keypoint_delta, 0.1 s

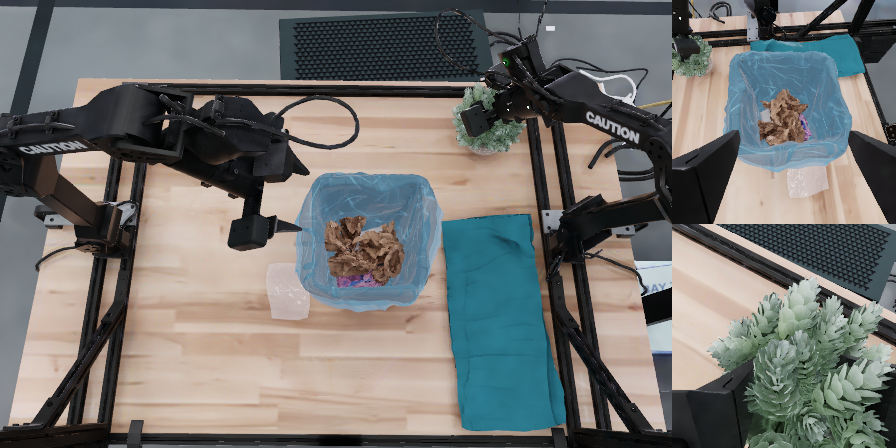R 315 918 565, -24 87 44, 87 0 49, 54. L -50 659 262, 67 74 -6, -9 0 -100, 79. Camera 1019, 1 95 32, 100 -1 0

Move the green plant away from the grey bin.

R500513500531500516471500483 L500500500499500495500500504
